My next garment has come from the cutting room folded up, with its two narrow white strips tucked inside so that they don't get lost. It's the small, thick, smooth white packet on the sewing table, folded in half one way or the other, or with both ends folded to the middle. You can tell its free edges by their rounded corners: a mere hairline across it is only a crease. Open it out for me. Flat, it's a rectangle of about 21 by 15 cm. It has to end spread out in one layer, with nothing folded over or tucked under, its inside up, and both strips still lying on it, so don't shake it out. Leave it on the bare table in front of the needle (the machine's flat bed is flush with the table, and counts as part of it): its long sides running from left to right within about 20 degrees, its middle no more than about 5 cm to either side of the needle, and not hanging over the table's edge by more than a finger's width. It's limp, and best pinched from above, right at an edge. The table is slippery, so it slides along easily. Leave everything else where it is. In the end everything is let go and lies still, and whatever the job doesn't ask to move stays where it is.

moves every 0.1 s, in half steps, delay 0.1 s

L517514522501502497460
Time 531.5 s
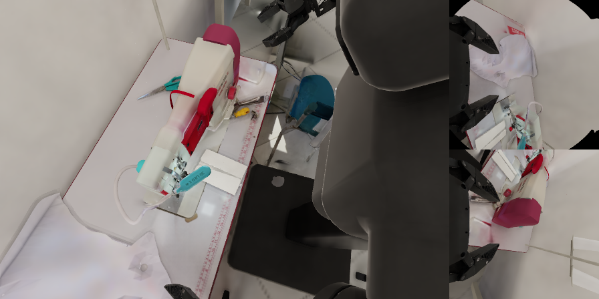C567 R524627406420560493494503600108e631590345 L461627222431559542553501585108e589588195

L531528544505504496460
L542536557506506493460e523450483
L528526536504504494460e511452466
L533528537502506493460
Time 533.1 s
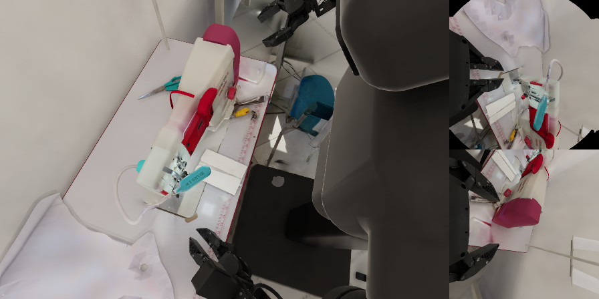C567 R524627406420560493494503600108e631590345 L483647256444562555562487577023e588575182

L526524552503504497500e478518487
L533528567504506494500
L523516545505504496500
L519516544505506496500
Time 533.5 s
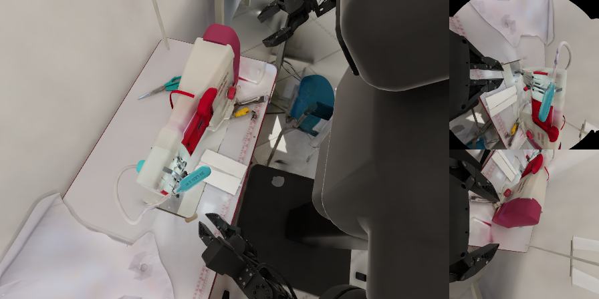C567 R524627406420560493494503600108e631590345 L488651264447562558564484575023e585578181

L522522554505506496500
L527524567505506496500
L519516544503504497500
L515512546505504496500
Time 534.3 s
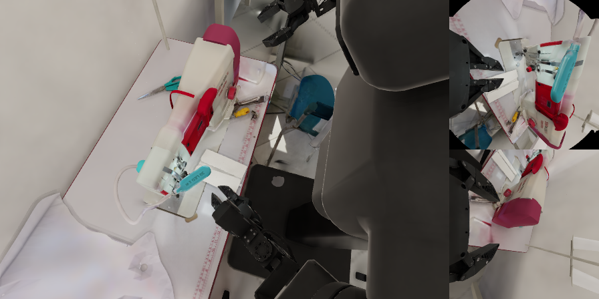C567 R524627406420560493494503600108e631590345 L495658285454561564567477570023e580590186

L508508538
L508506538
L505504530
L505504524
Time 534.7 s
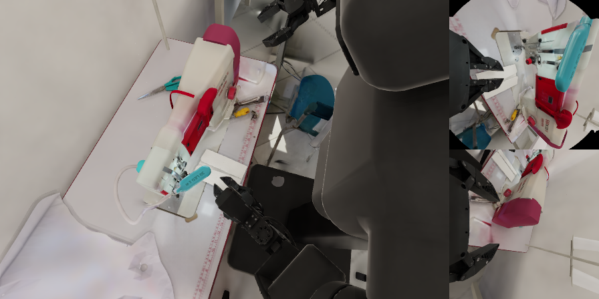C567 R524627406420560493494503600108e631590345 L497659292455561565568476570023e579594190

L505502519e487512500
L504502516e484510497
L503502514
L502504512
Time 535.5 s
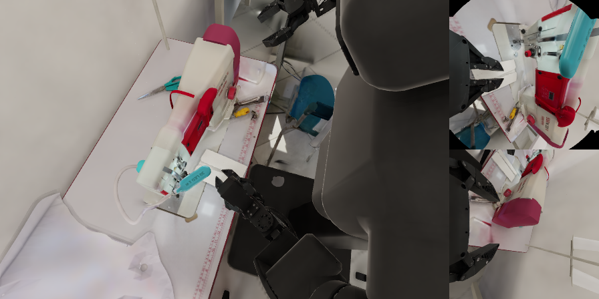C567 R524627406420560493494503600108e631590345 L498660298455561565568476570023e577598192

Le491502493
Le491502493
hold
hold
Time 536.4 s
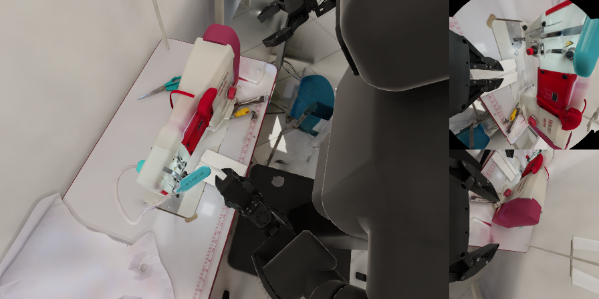C567 R524627406420560493494503600108e631590345 L498664300455561565567476570023e575600193

L498518511
L498510507e483508495
L499508503e482506492
L498510501
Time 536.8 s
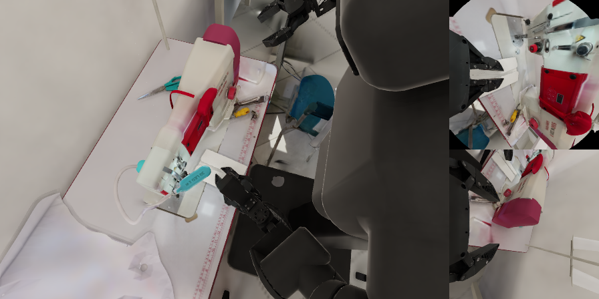C567 R524627406420560493494503600108e631590345 L497667301455561565567476570023e573602194

L501512502
L500512500
L500510500
L501510502
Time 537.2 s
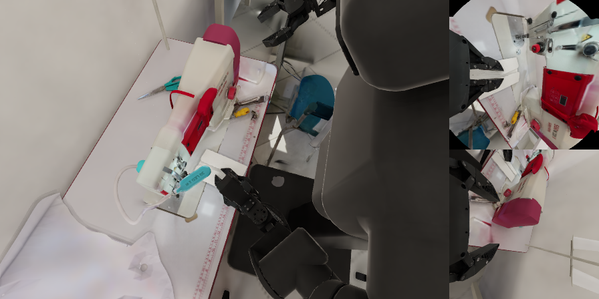C567 R524627406420560493494503600108e631590345 L497669301454561565567476570023e572602194

L501506502
Le492502495
Le493500492
hold
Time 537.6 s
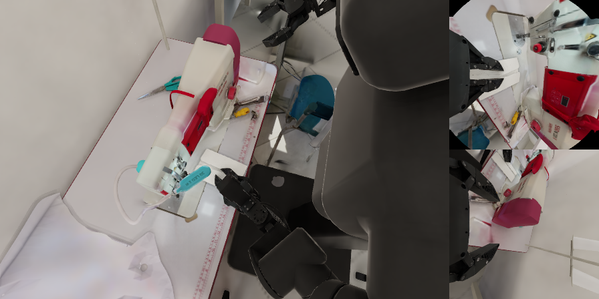C567 R524627406420560493494503600108e631590345 L497670302454561565567476570023e572603194

hold
hold
hold
L501500497500502500478
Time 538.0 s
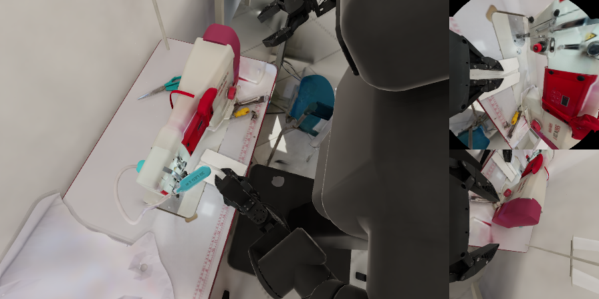C567 R524627406420560493494503600108e631590345 L497670302454561565568476570023e571603193

L501500497500502500478
L499502498500500500485
L500502500500500500491
L500500500500500500491
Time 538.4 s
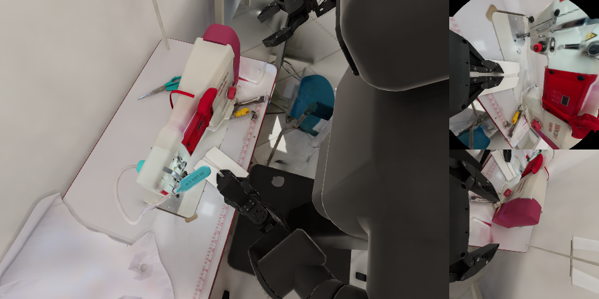C567 R524627406420560493494503600108e631590345 L497670302455561565568476569010e571603193

L500500500500500500491
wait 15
L494492489505490496491
L490482480510480492491
L486480462507472491491
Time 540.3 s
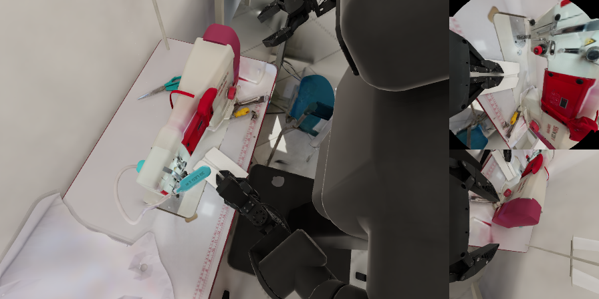C567 R524627406420560493494503600108e631590345 L497669300453560565564473572010e573602194

L482482451505468492491
L479484444500468496491
L482486445495474498491e520476490
L486486456496480500491e506482483
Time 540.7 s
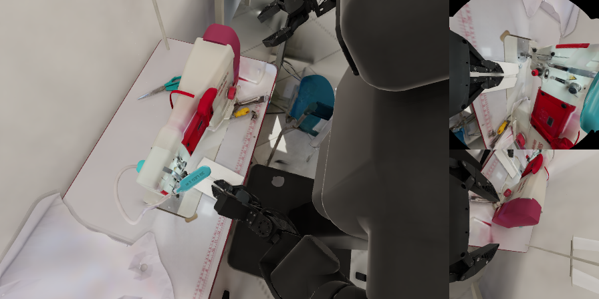C567 R524627406420560493494503600108e631590345 L493667290443562554547469583010e581596195

L487482466494486502491
L493484475492490501491
L494484479492494503491
L494486483496494501491e493496486
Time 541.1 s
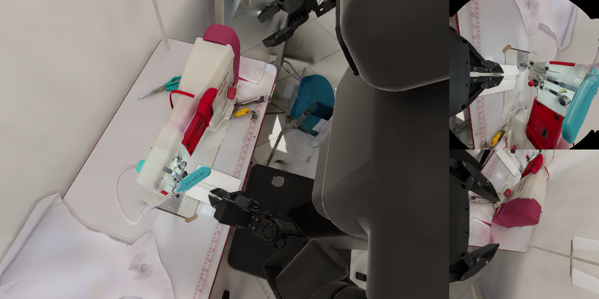C567 R524627406420560493494503600108e631590345 L491665284439564546539474588010e582594193

L495488487496494501491e489498483
L495488493
L496488495499498503491
L495490491
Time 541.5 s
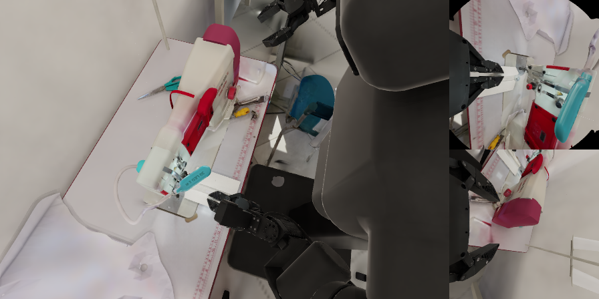C567 R524627406420560493494503600108e631590345 L490663281436565542536477590010e581593191

L495490493498496501491
L497490491
L499492496498498501492e492500490
L499496498e490502489
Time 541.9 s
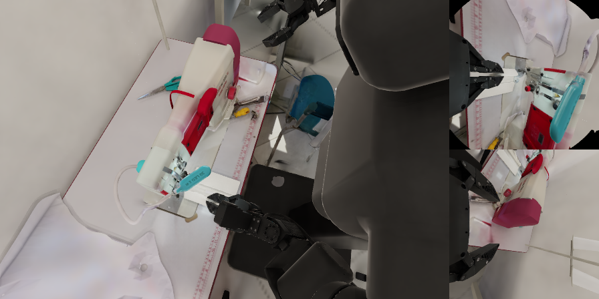C567 R524627406420560493494503600108e631590345 L490662279435566539534479592010e582592191

L498494505
L499496503
L499496503
L499496503
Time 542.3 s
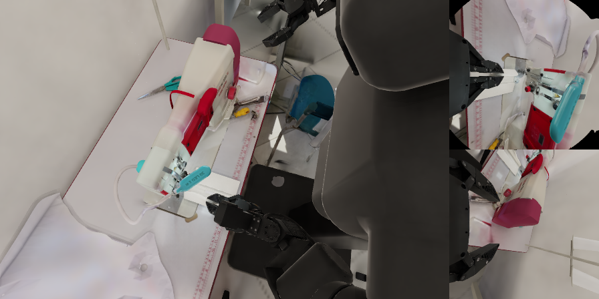C567 R524627406420560493494503600108e631590345 L490661279435566539534480592010e580593190

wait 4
L494482485492498503492
L491466469484496504492
L485472454480496503492
L480486446478496504492
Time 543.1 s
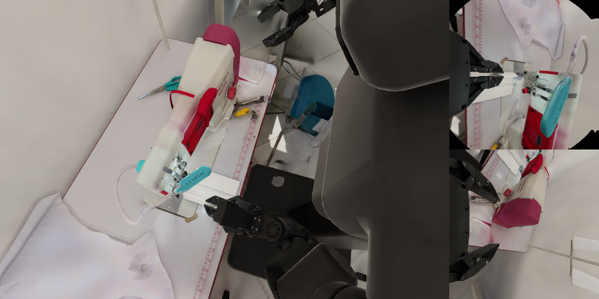C567 R524627406420560493494503600108e631590345 L488658275434567533533487594010e580592189

L477508438480498503492
L474524437484500502492
L483522455489500500492
L485524454
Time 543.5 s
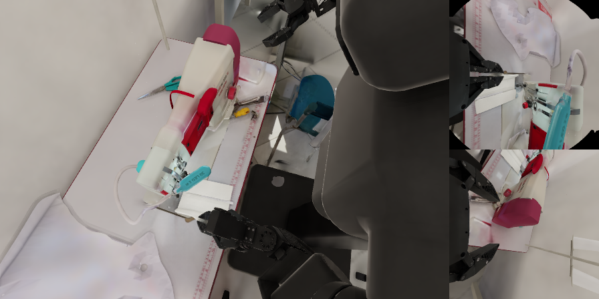C567 R524627406420560493494503600108e631590345 L484659264432569523532499595010e579591186

L482530445
L483530442
L486524450
L488520457
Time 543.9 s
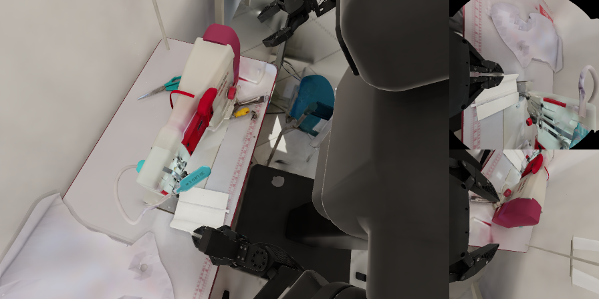C567 R524627406420560493494503600108e631590345 L481663255432570523532500595009e578588183

L487518460
L490516467
L494512477
L497508480
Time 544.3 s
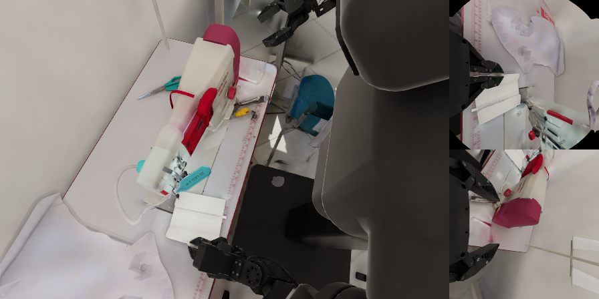C567 R524627406420560493494503600108e631590345 L478666249432570523532500595009e578586181

L498506484
L498506484
L497506486
L498506488
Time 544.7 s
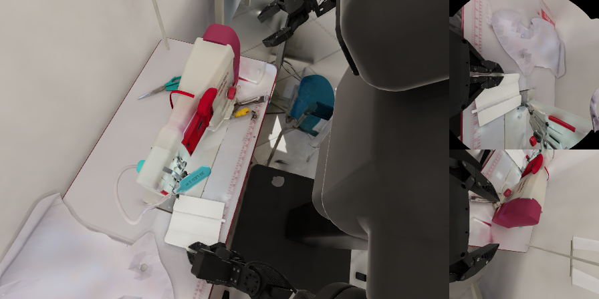C567 R524627406420560493494503600108e631590345 L477667245432570523532500595009e578585180

L498506488
L500506487
L500504487
L500504494
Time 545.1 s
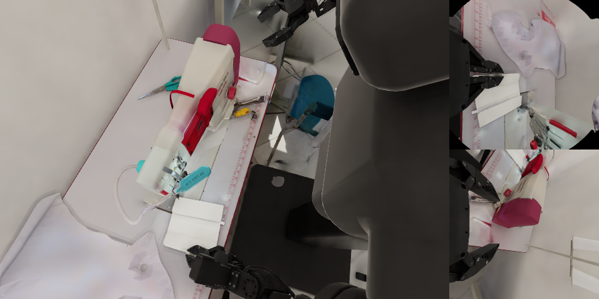C567 R524627406420560493494503600108e631590345 L476668243432570523532500595009e578585179

L501504497
hold
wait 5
L500500500499500498520
L500500500499500498520
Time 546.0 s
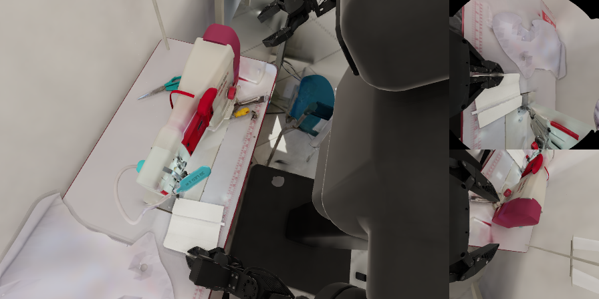C567 R524627406420560493494503600108e631590345 L477668243433570522532500595010e578585179

L497496499500500500517
L497498499500500500507
hold
hold
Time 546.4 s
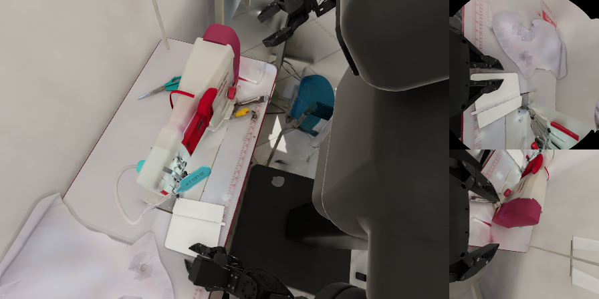C567 R524627406420560493494503600108e631590345 L476668243433571523532500595028e577585179

hold
hold
L499486498
L499472496
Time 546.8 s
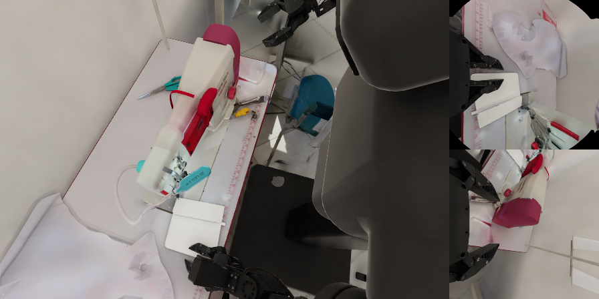C567 R524627406420560493494503600108e631590345 L476668243433571523532500595028e578585179

L508462521500496500500
L517460547500492500500
L523474573502490499500
L520492576503490501500
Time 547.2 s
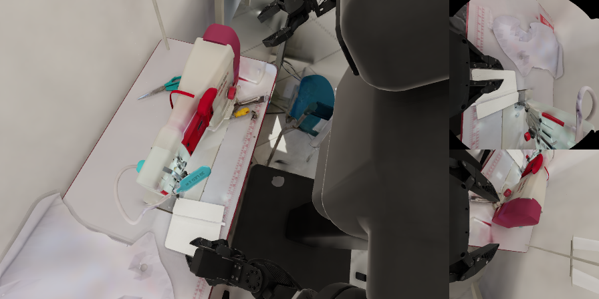C567 R524627406420560493494503600108e631590345 L478661247432571519528501596028e579585181

L518502572504492499500
L513504546
L509502535502496499500
L509502531
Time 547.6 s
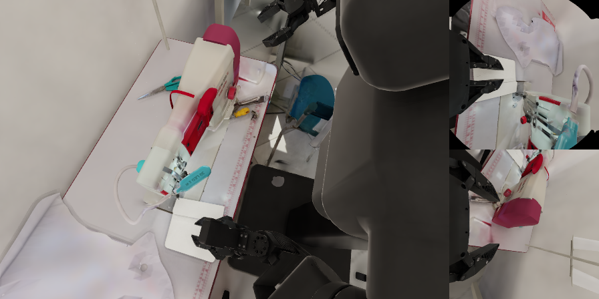C567 R524627406420560493494503600108e631590345 L481661258431571517523500597028e580592189

L511504536502496499500
L509504529
L506504523e486516503
L504502518500498500500e482514496
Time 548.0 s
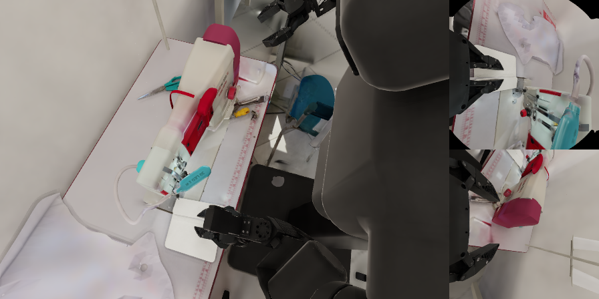C567 R524627406420560493494503600108e631590345 L483661264431571515520500598028e581595193

L504500516
L506502515
L504502511500498500500
L504502511
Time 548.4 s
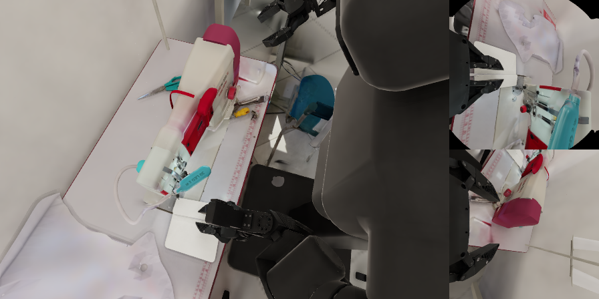C567 R524627406420560493494503600108e631590345 L483661267430571514520500598028e578597193

L505502513e487510499
L503502508e482508492
L500502504
hold
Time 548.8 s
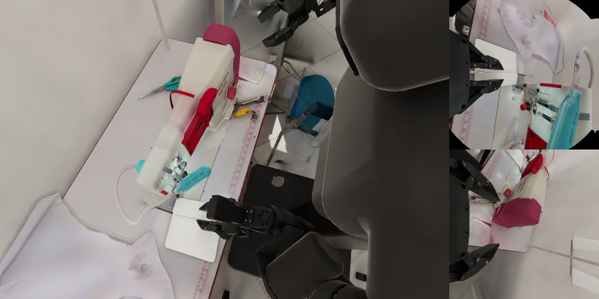C567 R524627406420560493494503600108e631590345 L484661268430570513519500598028e577598193

hold
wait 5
L498514501
L494524502
L494526502
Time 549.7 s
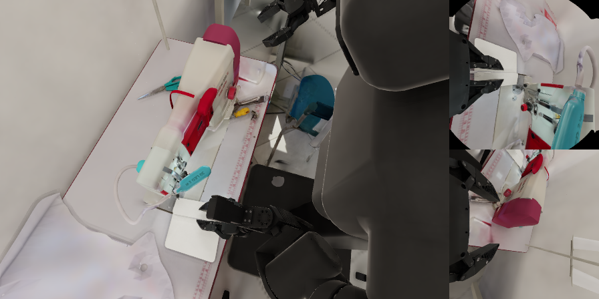C567 R524627406420560493494503600108e631590345 L483663268430571513519500598028e576599193

L492520503
L494514502
L496512501e485506493
L498510501e484504491
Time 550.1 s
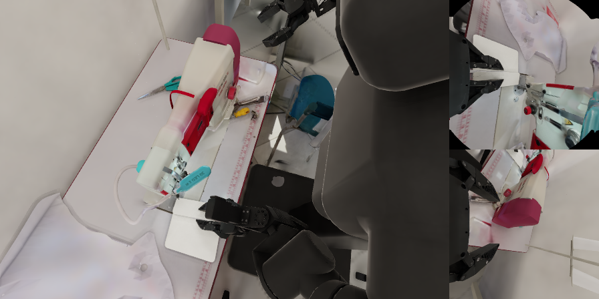C567 R524627406420560493494503600108e631590345 L483667269431571513519500598028e575600194

L500512500
L500510500
L500510500
L498508501
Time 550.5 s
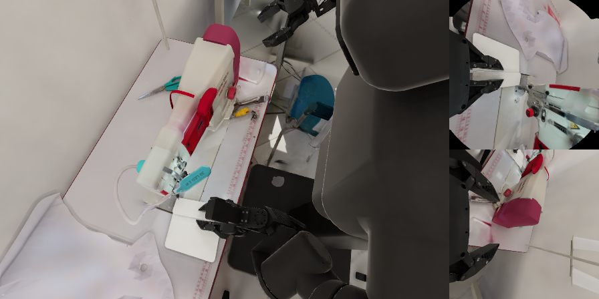C567 R524627406420560493494503600108e631590345 L482669269430571513519500598028e573601193

L498506501
hold
hold
hold
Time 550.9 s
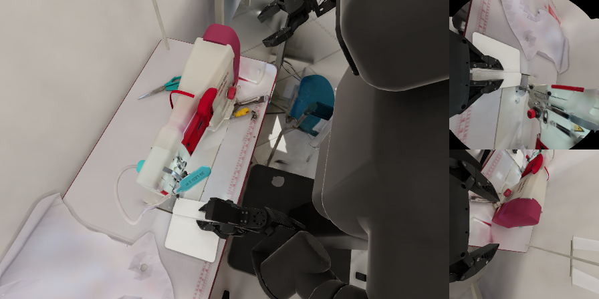C567 R524627406420560493494503600108e631590345 L482670269431571513519500598028e573601193

hold
L500498500500500500472
L500500500500500500472
L500500500500500500480
L500500500500500500492
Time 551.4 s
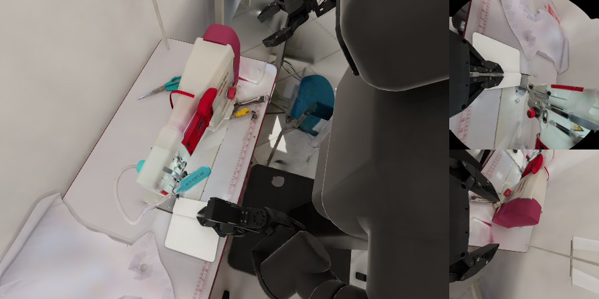C567 R524627406420560493494503600108e631590345 L482670269430571513519500598009e573601193

L500500500500500500492
L500500500500500500492
hold
hold
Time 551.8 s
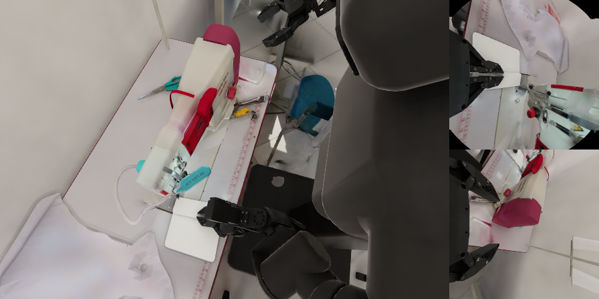C567 R524627406420560493494503600108e631590345 L482670269430571513519500598009e573601193

hold
hold
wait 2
L508484497500508500492
L515468494502516499492
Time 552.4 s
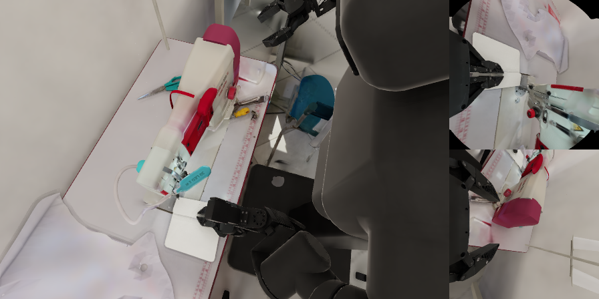C567 R524627406420560493494503600108e631590345 L482670269431571514520500598009e573601192

L518476491500518500492
L517492489498518501492
L514482503504510499492
L510462515510502498492
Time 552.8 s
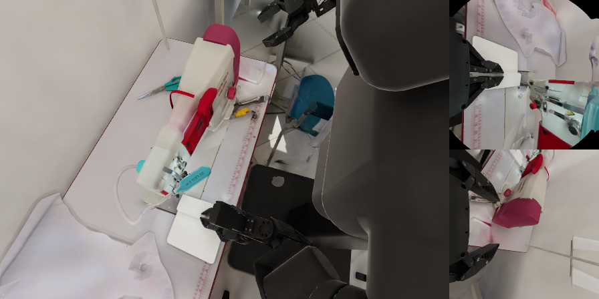C567 R524627406420560493494503600108e631590345 L486666268433571522531499595009e571596185

L506470515508500499492
L504490505
hold
hold
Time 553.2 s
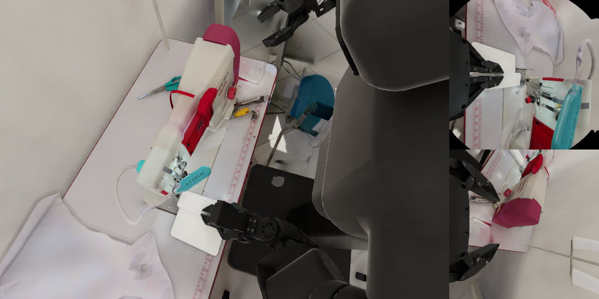C567 R524627406420560493494503600108e631590345 L486661270433570525531496595009e572595184

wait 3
L501512504497500499492
L500522506496500500492
L498524507494500502492
L500516504
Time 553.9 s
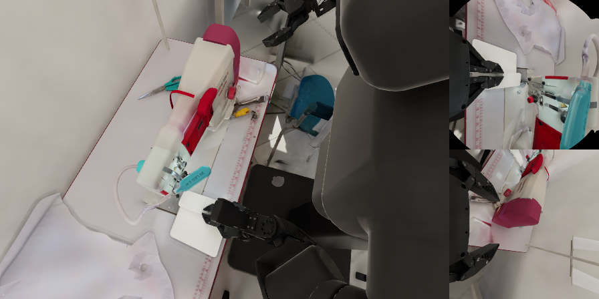C567 R524627406420560493494503600108e631590345 L487663270434571525532497595009e572596185

L500512504
L499512503
L499512503498500501492
L499512503
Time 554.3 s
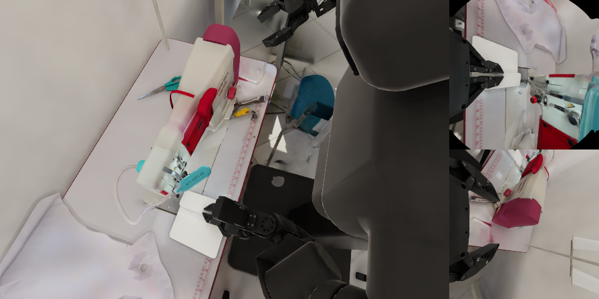C567 R524627406420560493494503600108e631590345 L487667271433570523532499595009e571597186

L499512503
L499512503
L499508503498500501492
L499504503
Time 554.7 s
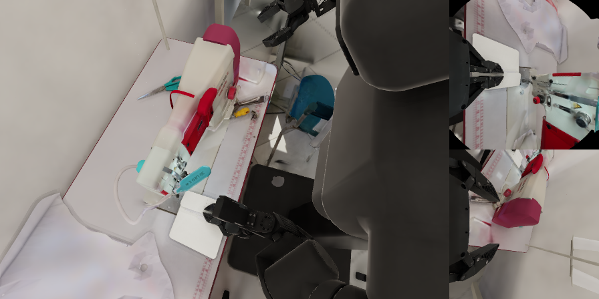C567 R524627406420560493494503600108e631590345 L487669272433571523532500595009e571598187

hold
hold
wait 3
L500500500500500500520
L500500500500500500520
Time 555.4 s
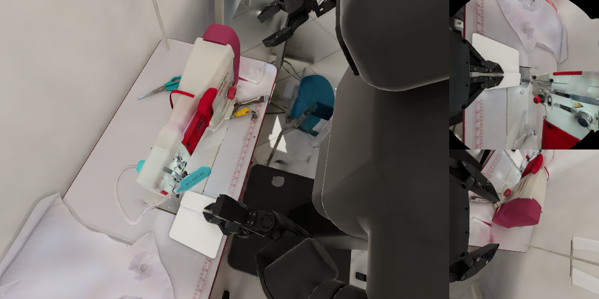C567 R524627406420560493494503600108e631590345 L487669272433571523532500595009e571599187

L500500500500500500517
L500500500500500500507
hold
hold
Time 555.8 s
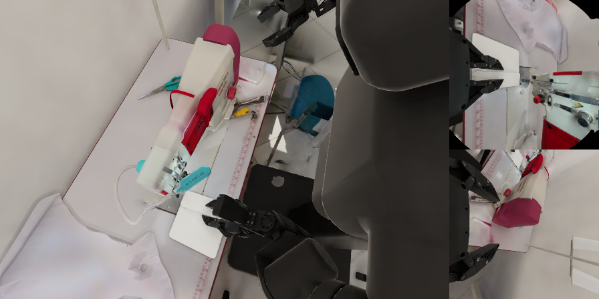C567 R524627406420560493494503600108e631590345 L487669272433571523532500595027e571599187

hold
hold
L501490502
L502478506
L500480506
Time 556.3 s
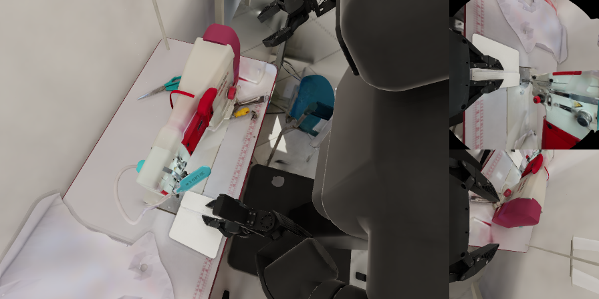C567 R524627406420560493494503600108e631590345 L487668272433571522532501595027e571599187

L501492504
hold
hold
L502506499
L500510500
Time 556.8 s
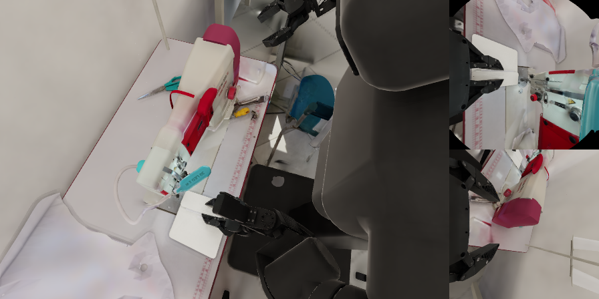C567 R524627406420560493494503600108e631590345 L487666272433570522532500595027e571599187

L500514500
L498510501
L498510501
L498510501
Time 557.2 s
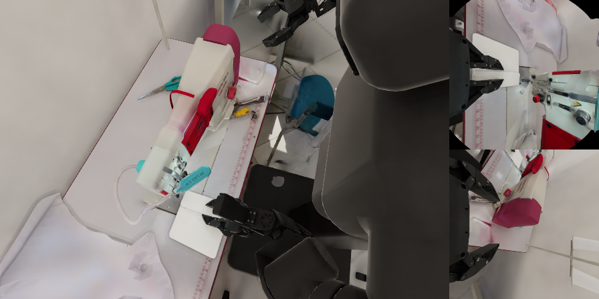C567 R524627406420560493494503600108e631590345 L487669272433571522532500595027e571599188

L498508501
L499504503
hold
hold
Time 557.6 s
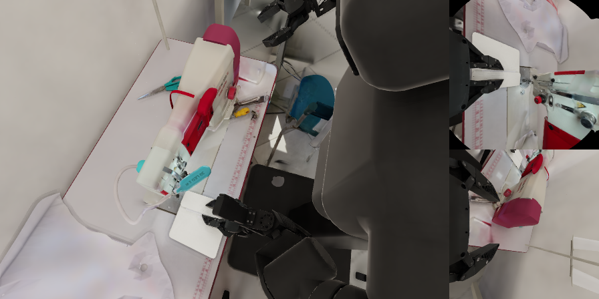C567 R524627406420560493494503600108e631590345 L487670272433571522532500595027e571599188

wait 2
L500500500500500500473
L500500500500500500473
L500500500500500500480
L500500500500500500493
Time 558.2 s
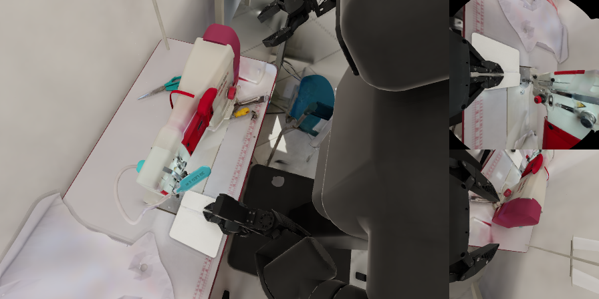C567 R524627406420560493494503600108e631590345 L487670272433571522532500595009e571599188

L500500500500500500493
L500500500500500500493
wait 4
L503466509510500498493
L507432519520500497493
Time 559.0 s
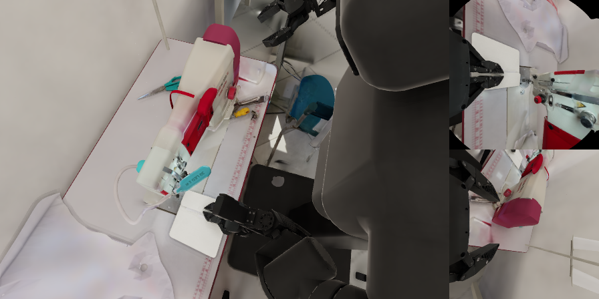C567 R524627406420560493494503600108e631590345 L487669273433571523532499595009e571599188

L504446511515500499493
L501482502
hold
hold
